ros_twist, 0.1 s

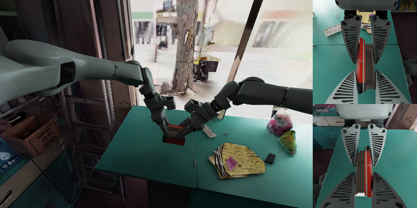R 550 -86 139, 11 59 -80, 98 -19 0, 51. L 558 -41 138, -7 -40 -91, -98 18 0, 51. Base. Camera 60 25 644, 84 1 -54, 1 -100 0

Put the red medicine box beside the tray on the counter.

right_twist: {linear: {x: 0.000, y: 0.000, z: 0.000}, angular: {x: 0.00, y: 0.00, z: 0.00}}
right_gripper: {position: 0.046}
left_twist: {linear: {x: 0.000, y: 0.000, z: 0.000}, angular: {x: 0.00, y: 0.00, z: 0.00}}
left_gripper: {position: 0.049}
cmd_vel: {linear: {x: 0.000, y: 0.000}, angular: {z: 0.00}}
